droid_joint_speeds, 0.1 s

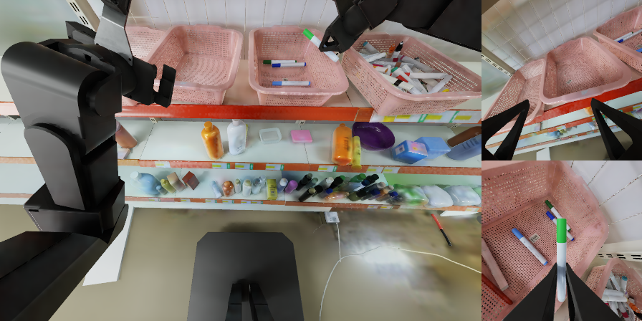R joints -88 44 88 -84 -68 5 53, 715 -208 125, 60 21 -77, 67 -65 35, 12. L joints 27 -24 -12 136 10 0 -89, 529 216 171, 93 0 -37, -15 -91 -39, 99. Torso joints 40. Base. Camera 218 26 338, 50 0 -87, 1 -100 0

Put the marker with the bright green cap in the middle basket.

[-0.07, -0.21, 0.15, 0.33, 0.22, 0.76, -0.23, 1.00, 0.00, 0.00, 0.00, 0.00, 0.00, 0.00, 0.00, 0.01, 0.000, 0.000, 0.000, 0.00]
